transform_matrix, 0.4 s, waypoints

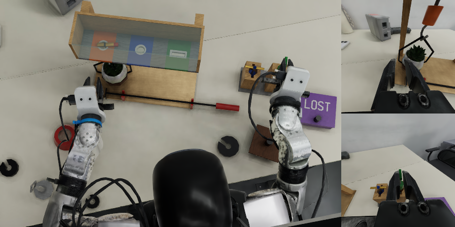R 330 -283 153, 91 -32 -27, -33 -94 0, 6. L 383 173 86, 95 -11 -28, -12 -99 -1, 18. Camera -5 42 1085, 27 -4 -96, -16 -99 0
right matrix: 0.250 -0.329 0.910 0.330 -0.090 -0.944 -0.317 -0.283 0.964 -0.002 -0.266 0.153; gripper: 0.006
left matrix: 0.282 -0.121 0.952 0.383 -0.040 -0.993 -0.115 0.173 0.959 -0.005 -0.285 0.086; gripper: 0.018

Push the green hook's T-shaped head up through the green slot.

right matrix: 0.247 -0.322 0.914 0.328 -0.088 -0.947 -0.310 -0.283 0.965 -0.004 -0.262 0.216; gripper: 0.000
left matrix: 0.281 -0.123 0.952 0.383 -0.039 -0.992 -0.116 0.173 0.959 -0.005 -0.283 0.086
